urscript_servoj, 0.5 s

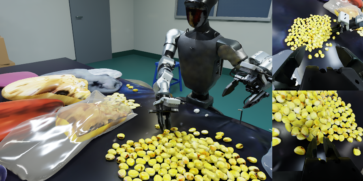R joints -76 13 24 54 -10 33 28, 370 128 32, 44 57 -69, 88 -44 20, 15. L joints -4 48 54 -42 1 86 -83, 217 286 163, 75 -30 -59, -33 -94 5, 82. Camera 847 510 438, -61 -69 -38, -75 66 0
servoj([-1.3188, 0.2264, 0.4151, 0.9497, -0.1801, 0.5778, 0.4890]) # right
rq_move(208) # right
servoj([-0.0735, 0.8372, 0.9506, -0.7395, 0.0107, 1.4953, -1.4420]) # left
rq_move(0) # left

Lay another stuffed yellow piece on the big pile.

servoj([-1.3182, 0.2265, 0.4197, 0.9391, -0.1801, 0.5830, 0.4902]) # right
rq_move(209) # right
